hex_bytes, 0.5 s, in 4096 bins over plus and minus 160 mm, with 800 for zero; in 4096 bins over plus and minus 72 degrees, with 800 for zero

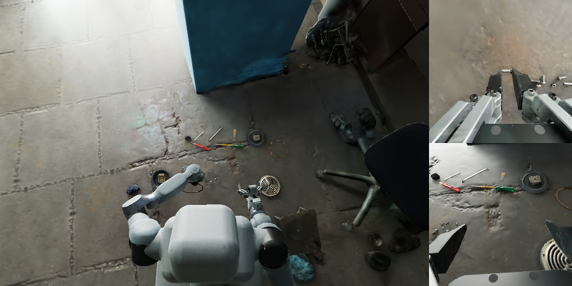R 192 1327 219, -11 59 80, 99 -2 15, 101. L -120 1521 248, 0 100 0, 50 0 87, 13. Camera 1554, 0 94 33, 100 0 0

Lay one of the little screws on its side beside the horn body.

800800800800800800000A0D5E283780680F690E6C
